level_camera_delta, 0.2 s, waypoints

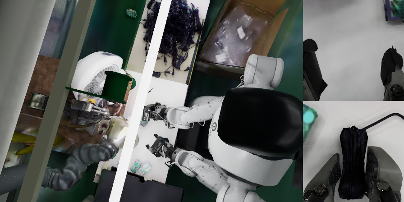R -22 1430 132, -69 69 22, 14 -17 98, 26. L -7 1370 -39, -77 48 41, 55 19 81, 61. Camera 1448, -1 99 13, 100 1 0

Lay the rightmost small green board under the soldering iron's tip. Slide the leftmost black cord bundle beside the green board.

R499502498500500500474 L500500500500500500501
